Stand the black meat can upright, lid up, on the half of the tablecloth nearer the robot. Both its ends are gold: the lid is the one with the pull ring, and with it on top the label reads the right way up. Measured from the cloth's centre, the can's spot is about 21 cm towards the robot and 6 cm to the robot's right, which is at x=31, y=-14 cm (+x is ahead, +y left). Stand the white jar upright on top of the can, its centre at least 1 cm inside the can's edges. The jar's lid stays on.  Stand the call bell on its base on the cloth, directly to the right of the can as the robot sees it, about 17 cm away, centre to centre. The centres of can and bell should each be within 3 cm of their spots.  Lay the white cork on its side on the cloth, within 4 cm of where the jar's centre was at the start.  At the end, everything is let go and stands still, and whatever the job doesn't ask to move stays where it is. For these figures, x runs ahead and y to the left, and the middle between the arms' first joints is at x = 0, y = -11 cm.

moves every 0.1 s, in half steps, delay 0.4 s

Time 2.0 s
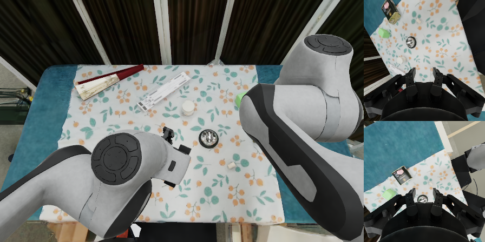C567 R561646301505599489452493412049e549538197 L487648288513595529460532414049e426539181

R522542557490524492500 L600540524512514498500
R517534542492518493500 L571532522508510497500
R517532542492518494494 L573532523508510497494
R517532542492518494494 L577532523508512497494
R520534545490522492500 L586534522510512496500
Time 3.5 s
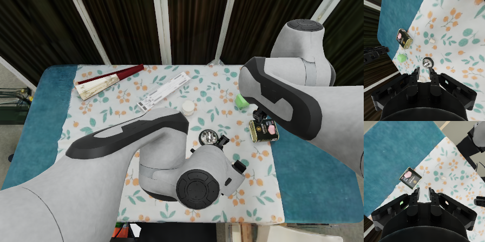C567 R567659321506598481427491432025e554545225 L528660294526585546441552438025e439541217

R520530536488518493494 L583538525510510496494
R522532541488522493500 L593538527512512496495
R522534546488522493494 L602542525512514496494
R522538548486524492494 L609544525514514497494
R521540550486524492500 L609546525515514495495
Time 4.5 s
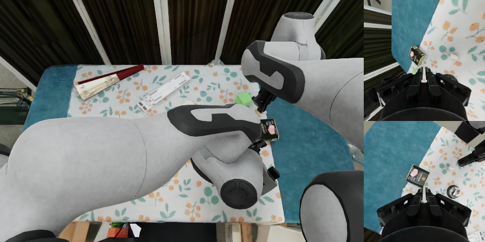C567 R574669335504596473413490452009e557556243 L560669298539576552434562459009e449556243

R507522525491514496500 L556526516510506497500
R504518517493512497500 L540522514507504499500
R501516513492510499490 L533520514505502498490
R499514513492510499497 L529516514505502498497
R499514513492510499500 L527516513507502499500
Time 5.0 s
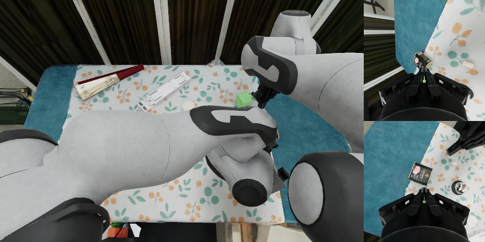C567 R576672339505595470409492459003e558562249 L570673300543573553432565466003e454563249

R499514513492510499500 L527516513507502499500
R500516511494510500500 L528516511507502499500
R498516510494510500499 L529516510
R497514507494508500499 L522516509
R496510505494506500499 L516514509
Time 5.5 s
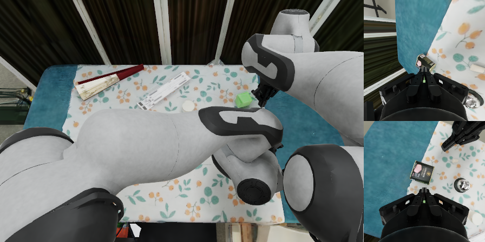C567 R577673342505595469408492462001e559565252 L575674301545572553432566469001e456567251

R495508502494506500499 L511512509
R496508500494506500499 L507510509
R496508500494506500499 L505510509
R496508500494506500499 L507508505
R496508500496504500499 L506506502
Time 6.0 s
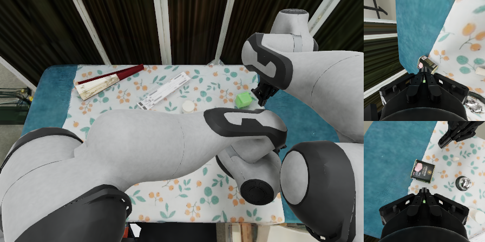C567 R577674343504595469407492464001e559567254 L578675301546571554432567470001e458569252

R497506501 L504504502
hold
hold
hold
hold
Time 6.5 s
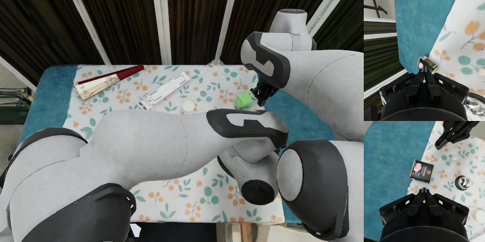C567 R576675343504594466406492466001e558568255 L579676302546570555432567471001e459570252

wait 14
R502528496 L500526500
R502556494 L502556501
R505580493 L504580502
R506590500 L507592503
R508590506 L513586505
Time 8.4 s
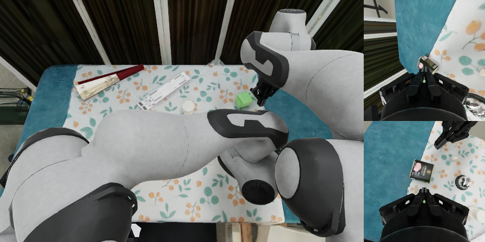C567 R576676343504594466406491466001e558569256 L579677303546570555432568471001e460571253

R509568510 L519560508
R509556510 L520546510
R509546510 L521536513
R509542510 L518534514
R507538509504498500499 L516530513
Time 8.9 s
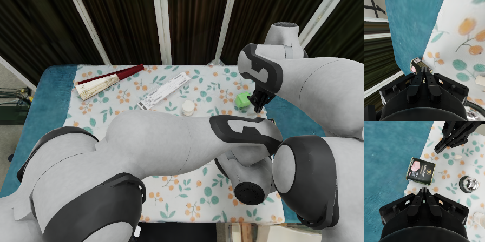C567 R576687340503593464406490466001e559572257 L577689302545571554432567471001e461576256

R508538507 L514530512
R508536507 L514528512
R508536507 L513528512
R508536506 L513528512
R508534507 L513526512
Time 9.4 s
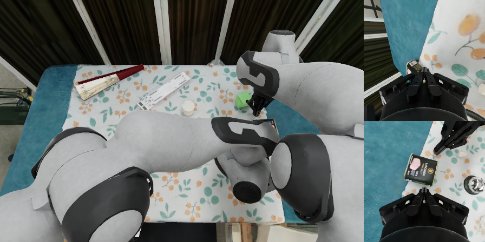C567 R577692339503593464406490466001e559574259 L578694303546570554432567470001e463581258

R508530507 L513520510
R509524510 L514516508
R509522510 L513512505
R508520512 L513510505
R508520512 L511510505
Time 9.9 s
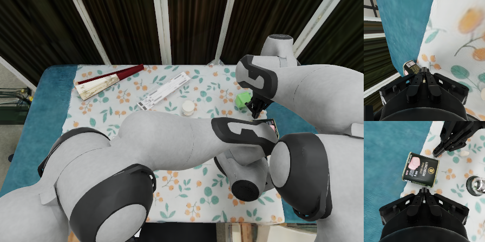C567 R577695339503593464406490466001e559574259 L578697304546571554432567470001e463583259

R508520512 L510510506
R507518509 L509508504
R506512507 L507508503
R503506503 L504504502
hold
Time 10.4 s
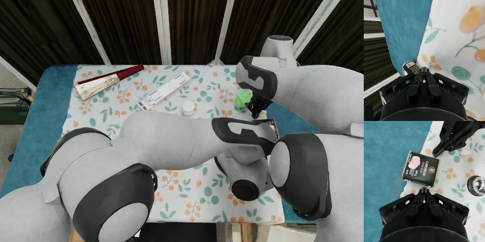C567 R577696339503594465406491466001e559575259 L578697305546570555432567471001e464584259

R501496503
R501496503
R501496503
R501496503
R501496503
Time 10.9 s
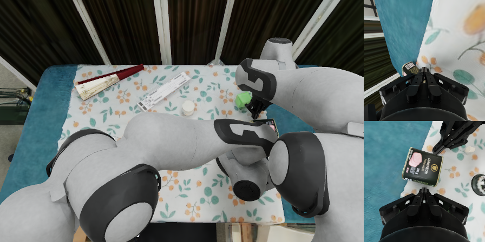C567 R578698340503594466406491466001e560576260 L579699305546570555432567471001e465585259

R501496503
R500496500
hold
hold
hold
hold
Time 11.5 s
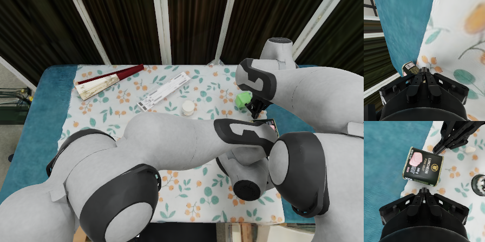C567 R578698340503594466407491466001e560575260 L579699305546570555432567471001e465585260

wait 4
R502496486 L495496513
R502496475 L494494526
R503494460 L490492541
R505494450 L488492551
R505494446 L488490556
R505492435 L485488567
R501488434 L482482566
R497482434494502500499 L479476567506496502499
R489470433491502501499 L471462566507494503499
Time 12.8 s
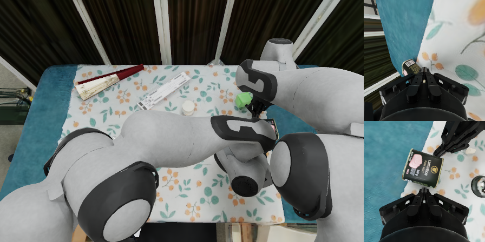C567 R578697339504594468407492465001e559574259 L578698308546570554433568470001e464585260

R480462432489502500499 L465446565507494503499
R473454433488502502499 L455432564507494503499
R468450431487502501499 L449420561509494504499
R469450429485504500499 L448416559509492504499
R470454425484506502499 L451416556509492504499
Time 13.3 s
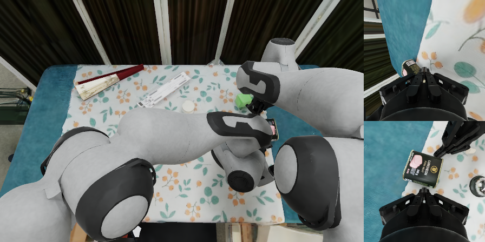C567 R577694339504596471407494464001e559570256 L577697308548571551432567470001e462584261

R477464424482506506499 L461424553508492512499
R484472424482508512499 L467430554509494521499
R500484426481508520499 L486438555509494532499
R514490430480506528499 L500444558507494540499
R524496436480504533499 L512452561510494543499
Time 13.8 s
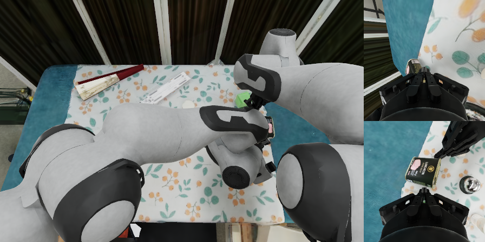C567 R573684339505596473408494462001e557565252 L572690309548572550432567469001e459578259

R527500440479504535499 L520456562510496543499
R526506448479502535499 L528458563510496543499
R523512455479502535499 L533462563509496542499
R516522461479502530499 L539470563506496533499
R508528464479502526499 L541480562504498521499
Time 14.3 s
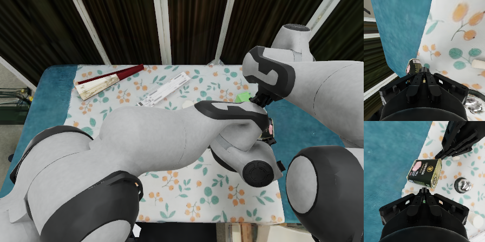C567 R577680337495596472408484463001e560564251 L573686307532581549420550468001e461575255

R500528468481500520499 L540486562503500514499
R489524468482500518499 L531490560503500508499
R485522468483500515499 L528492559502500505499
R484520465483502515499 L527492554
R486520466484502513499 L529494551
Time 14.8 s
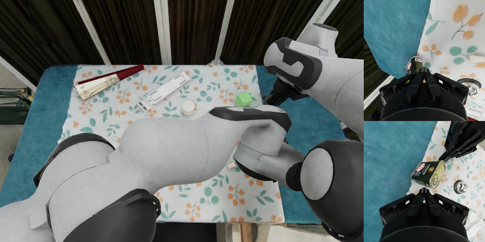C567 R585681337484594470411474464001e566567252 L578684307515585550412534468001e467577252

R487522462484502513499 L529498546
R487520462484502513499 L525500545
R486516460484502513499 L519502544
R484514459484502513499 L514502545
R483512456484502513499 L510504543
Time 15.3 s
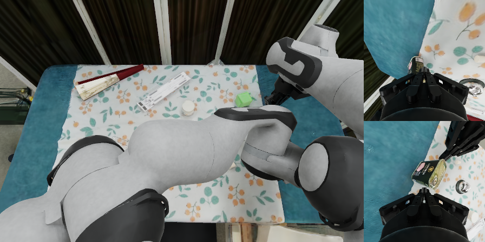C567 R586683339484594469411473463001e567570254 L580685308514585551411533468001e470579252

R483512456484502513499 L509504542
R483512456484502513499 L507504542
R483512456484502513499 L507504542
R483510456484502513499 L507504542
R483510456486502514499 L507504542
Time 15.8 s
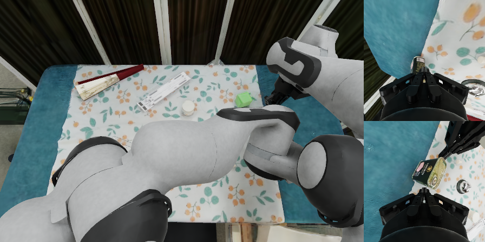C567 R586684339483594469411472463001e568571255 L582684308514585551411534468001e471581252

R492510456486502514499 L515504543
R499508454485502511499 L522502541
R510508454485502511499 L531502541
R514510454485502511499 L535504540
R514510454485502511499 L533504541
R512510455485502511499 L530504543
R512510455485500511499 L526506543
R509512456485500509499 L523506544
R507512457485500509499 L517506544
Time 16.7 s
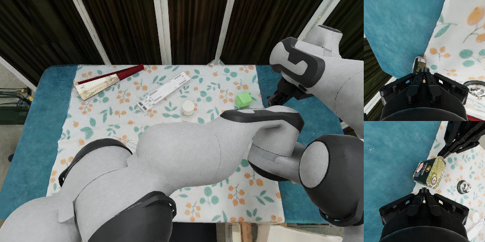C567 R589683339482593469411471464001e569571255 L586684308515585551411534469001e473582252

R507510457485502509499 L517506544
R509510456485502509499 L514506545
R505510457485500509499 L510506543
R502510458484500508499 L506504544
R500510457484500508499 L502504544
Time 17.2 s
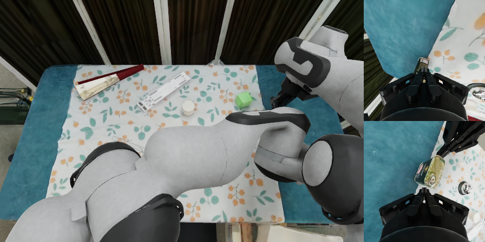C567 R592684339482593469412471464001e570572255 L590684307515585551411534469001e475585251

R498508458484500508499 L499504545
R498508458486502507499 L499504545
R498508458486502507499 L497504544
R498508458486502507499 L497504544
R498508458486502507499 L497504544
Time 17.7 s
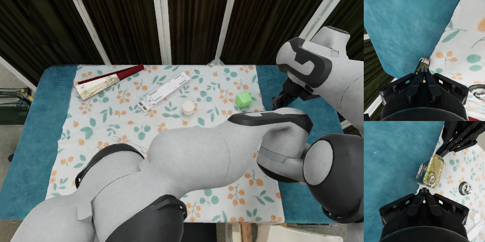C567 R593684338481593469412470464001e571573255 L592684307515585551411534469001e476587251

R497510471486502507499 L500506526
R495510485486502507499 L504510510
R494510500486502507499 L507508492
R493508517487502505499 L510508476
R492498529491502505499 L485508463
R492488540494502504499 L457506452498496504499
R494490536 L451504461
R495480528 L427500472496498505499
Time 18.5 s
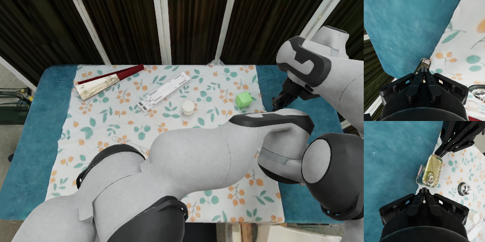C567 R592684338480592465412467465001e571575257 L592685306515585551411534469001e476586250

R494470521 L412494483495500502499
R495460517497506501499 L394496489493500501499
R495470513497506501499 L412496492493500501499
R494474504500510500514 L408494488493500501514
R492476493502512496508 L408492482491500501506
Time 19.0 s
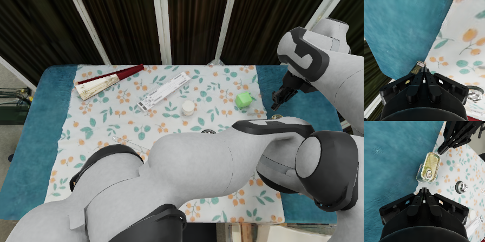C567 R592680342479591464413466464001e571578259 L586686300512585551411532467001e474581249

R492472484504516495505 L400490476489500500500
R490478481504514495500 L420490478491500501495
R490482472510520491519 L417484477489500500506
R489490463513524488519 L414480473487498501506
R489494452517528485516 L406478472485498500500
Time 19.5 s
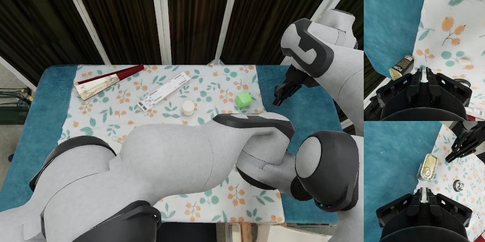C567 R593674343480591465412467465009e571576258 L571685300511587549411530466007e466572249

R486496455513524488507 L424480475487500501500
R486494451515524489519 L421478476487502501506
R484492448516526487519 L418476473487502501506
R486492445519530486519 L410474472486502503500
R486494451515526489512 L430478476488504502500
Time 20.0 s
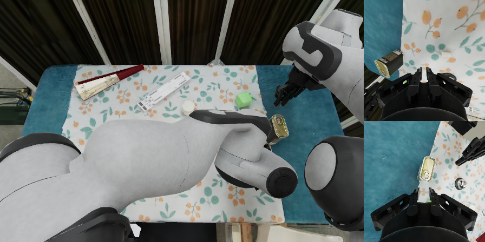C567 R594672340484595473408476470028e569567252 L556683299510589545412529463013e457563246

R486492449515526489523 L426474476488504502507
R488492450518528488519 L424474475488504502507
R490494446521530485515 L413472475487504501505
R490494455516524487507 L431476478489504500500
R490494451516524487518 L426474480489502500506
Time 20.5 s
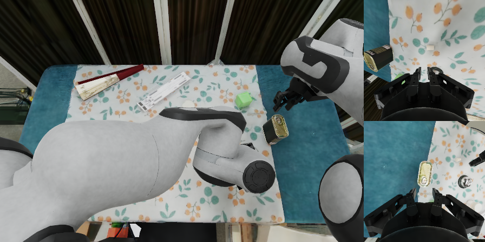C567 R593671334489598482403485479051e565557243 L542681298508591541412526461021e449555242

R493492449517524485518 L424472480489502500506
R496492446518528482515 L417470477489504500500
R495494455514522486506 L436474482492504499500
R491494464510516491500 L429472484494504500506
R493496475506512496500 L425472482491504501506
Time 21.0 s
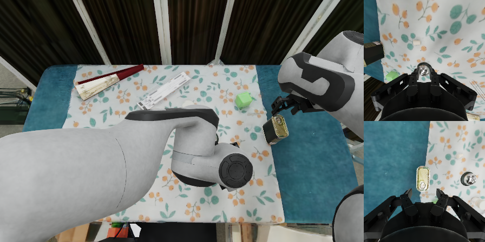C567 R593670329495600493401494489079e562550234 L528678295507593535412522459032e442549235

R497500486505510498500 L417470481491504501500
R499502491503508497500 L436472487494504500500
R499504493503508497500 L431470489496504498506
R499502493503506499500 L427470488496504498506
R498500495 L417468487496504500500
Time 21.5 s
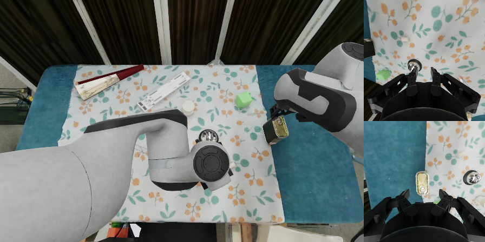C567 R592668324499600498400499495085e560546228 L513675293505596529412518457038e438543224

R500498496 L433472494
L431470495500504500507
L426468496498504499507
L416468494496504498505
L438472494
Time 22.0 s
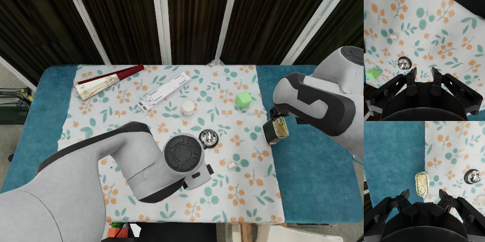C567 R592669323500600500400500498085e559546227 L499672290504597523412514455044e438540211

L437470489497504501506
L434470486493504501506
L424468484491504501500
L443472487494506500500
L441472487494506498506
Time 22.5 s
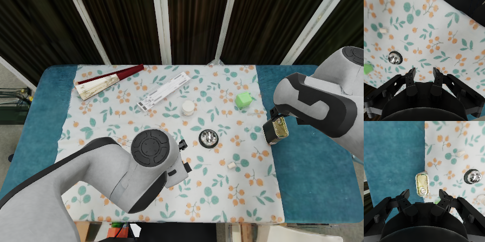C567 R592668323500600500400500499085e559545226 L485669290504598521412513454053e437538199

L437472485494506498506
L427472483493504497500
L445476486494504498500
L443474485493506497506
L441472485493506497506
